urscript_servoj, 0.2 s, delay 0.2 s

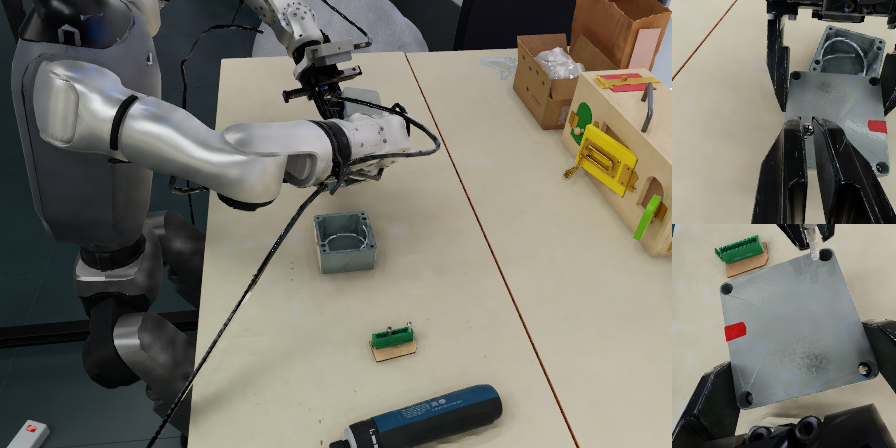R joints -83 -39 79 27 46 5 66, 285 11 75, -24 66 -71, 95 33 -2, 75. L joints -96 81 -104 -18 -82 6 -20, 292 60 120, 33 -76 -56, -91 -41 2, 6. Camera 224 -698 580, 6 76 -65, 100 -8 1
servoj([-1.4418, -0.6753, 1.3812, 0.4749, 0.7985, 0.0800, 1.1520]) # right
rq_move(15) # right
servoj([-1.6677, 1.4097, -1.8195, -0.3123, -1.4240, 0.1023, -0.3560]) # left
rq_move(235) # left

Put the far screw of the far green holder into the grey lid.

rq_move(63) # right
servoj([-1.6392, 1.4067, -1.8333, -0.2450, -1.3841, 0.0654, -0.4124]) # left
rq_move(249) # left
